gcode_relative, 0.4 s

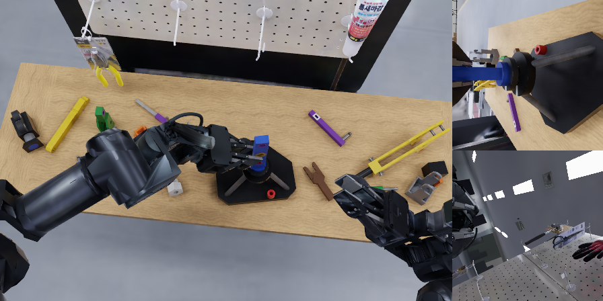R 367 -179 440, 30 84 45, 93 -15 -35, 26. L 467 -25 293, 18 -80 -57, 98 22 0, 16. Camera 136 -7 1164, 36 4 -93, 11 -99 0

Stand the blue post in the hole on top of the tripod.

T1 G91 G1 X0.0 Y0.0 Z0.0 A0.0 B0.0 C0.0 S27.0
T2 G91 G1 X0.0 Y0.5 Z-8.8 A0.0 B0.0 C0.0 S0.0
